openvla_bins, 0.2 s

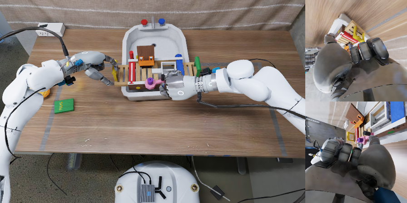R 63 -76 782, -31 -49 81, 94 -28 19, 32, tips -50 -141 234, -47 -180 234, -20 -142 134, 1 -143 131, 21 -149 123. L -160 -98 785, 34 50 79, 14 -86 49, 57, tips -72 133 221, -72 202 221, -32 149 122, -11 150 120, 9 156 112. Camera 845, -1 -46 -89

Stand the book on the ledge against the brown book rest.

132 130 125 128 128 128 91 128 128 128 128 128 128 128 128 128 128 128 128 128 128 128 115 131 129 129 120 128 176 127 127 128 127 130 128 128 128 128 128 128 128 128 128 128
